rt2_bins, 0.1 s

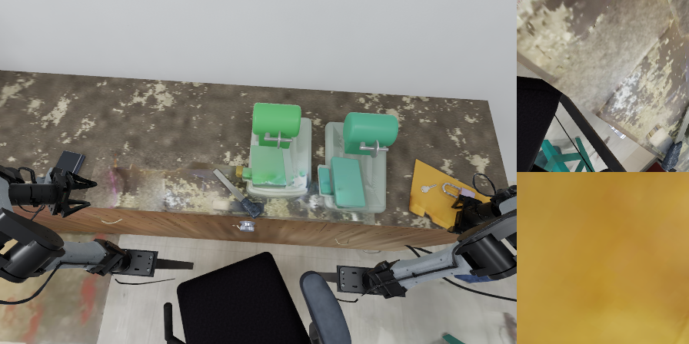R 219 -693 16, 5 0 -100, -95 30 -4, 83. L 183 485 151, 26 -58 -77, 73 -41 55, 70. Camera 5 -41 950, 34 2 -94, 7 -100 0

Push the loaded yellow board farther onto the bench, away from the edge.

0 131 127 128 128 128 128 37 128 128 128 128 128 128 72
